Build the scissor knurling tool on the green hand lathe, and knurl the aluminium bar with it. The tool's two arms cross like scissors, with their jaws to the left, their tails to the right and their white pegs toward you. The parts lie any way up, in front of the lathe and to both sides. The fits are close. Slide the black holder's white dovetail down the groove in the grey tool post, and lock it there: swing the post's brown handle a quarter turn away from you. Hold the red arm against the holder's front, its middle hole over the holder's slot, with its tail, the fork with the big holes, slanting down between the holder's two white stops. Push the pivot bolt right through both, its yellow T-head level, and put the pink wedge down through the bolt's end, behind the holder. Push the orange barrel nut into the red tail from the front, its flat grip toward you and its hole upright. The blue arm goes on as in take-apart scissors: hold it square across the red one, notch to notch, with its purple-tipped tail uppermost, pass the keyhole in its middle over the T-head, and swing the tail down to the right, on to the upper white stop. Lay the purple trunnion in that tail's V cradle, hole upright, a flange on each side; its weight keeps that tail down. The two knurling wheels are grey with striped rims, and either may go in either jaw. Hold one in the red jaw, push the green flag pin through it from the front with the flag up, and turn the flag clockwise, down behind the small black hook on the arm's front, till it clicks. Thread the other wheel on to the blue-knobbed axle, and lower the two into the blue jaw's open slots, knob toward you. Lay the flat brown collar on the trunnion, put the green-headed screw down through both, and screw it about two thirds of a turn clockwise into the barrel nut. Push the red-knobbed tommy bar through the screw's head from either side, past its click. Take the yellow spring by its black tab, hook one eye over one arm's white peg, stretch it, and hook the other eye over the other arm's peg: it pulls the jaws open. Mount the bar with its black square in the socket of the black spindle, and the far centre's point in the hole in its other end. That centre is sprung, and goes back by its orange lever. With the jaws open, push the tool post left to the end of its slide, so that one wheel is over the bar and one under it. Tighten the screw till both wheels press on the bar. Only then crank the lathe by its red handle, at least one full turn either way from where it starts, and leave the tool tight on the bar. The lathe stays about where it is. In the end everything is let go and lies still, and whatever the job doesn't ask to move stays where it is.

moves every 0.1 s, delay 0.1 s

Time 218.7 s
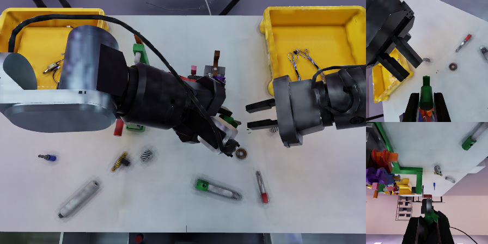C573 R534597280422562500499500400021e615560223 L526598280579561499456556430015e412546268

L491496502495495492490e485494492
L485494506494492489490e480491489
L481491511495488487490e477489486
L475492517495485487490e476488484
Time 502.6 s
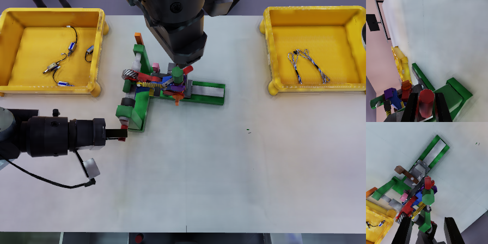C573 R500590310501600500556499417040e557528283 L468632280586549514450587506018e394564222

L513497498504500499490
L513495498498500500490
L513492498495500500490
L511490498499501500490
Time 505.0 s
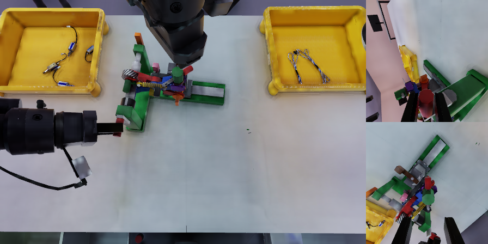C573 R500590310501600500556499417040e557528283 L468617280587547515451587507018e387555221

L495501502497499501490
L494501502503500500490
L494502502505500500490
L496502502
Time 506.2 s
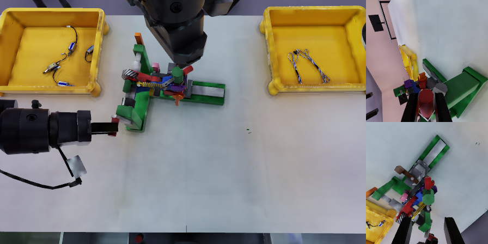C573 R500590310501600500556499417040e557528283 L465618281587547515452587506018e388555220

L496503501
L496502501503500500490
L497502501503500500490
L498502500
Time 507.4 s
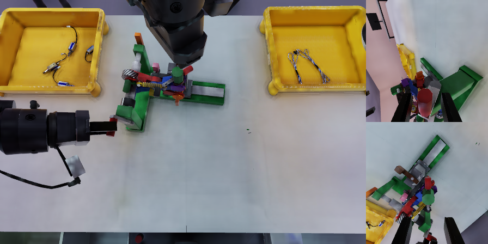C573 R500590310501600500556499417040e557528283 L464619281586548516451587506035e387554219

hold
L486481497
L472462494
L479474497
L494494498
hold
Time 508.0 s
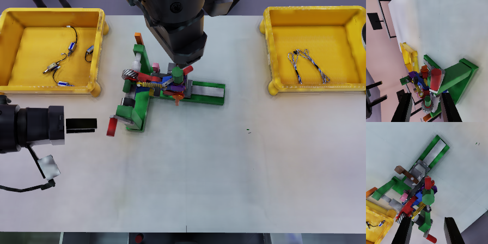C573 R500590310501600500556499417040e557528283 L456609280586548516451587506035e383546217

hold
hold
hold
hold
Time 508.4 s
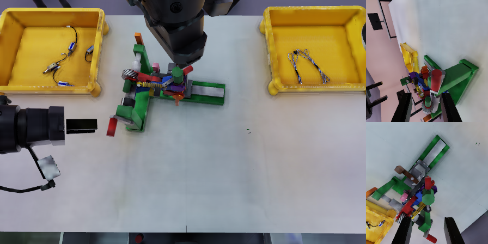C573 R500590310501600500556499417040e557528283 L457609280586548516451587506035e383546217

hold
hold
hold
hold
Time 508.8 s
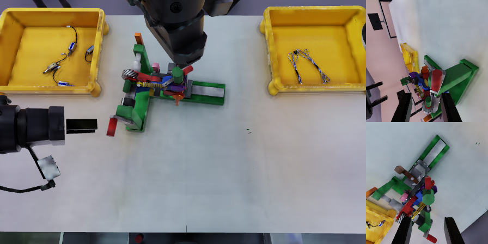C573 R500590310501600500556499417040e557528283 L457609280586548516451587506035e383546217

hold
hold
hold
hold
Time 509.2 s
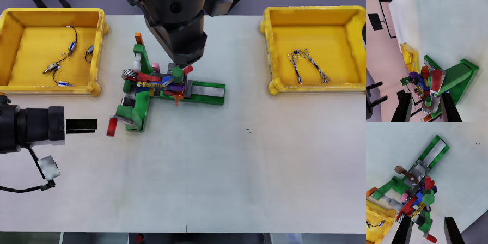C573 R500590310501600500556499417040e557528283 L457609280586548516451587506035e383546217

done
